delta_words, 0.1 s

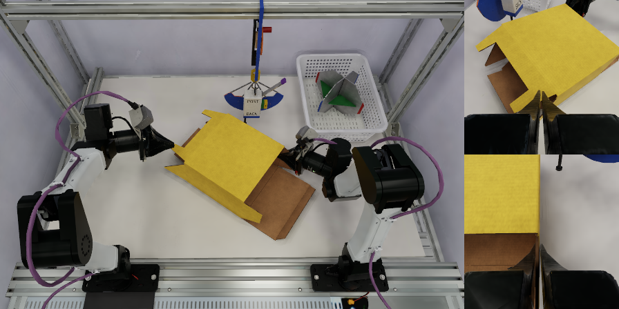R 147 884 527, -81 17 56, 57 4 82, 2. L -177 760 493, 92 23 32, 34 -8 -94, 0. Camera 954, -1 86 51, 100 1 0

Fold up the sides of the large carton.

R right 35 down 6 near 18 ccw 14 tipright 1 close 2 L right 43 down 14 near 14 tipaway 2 cw 15 tipleft 1 open 1
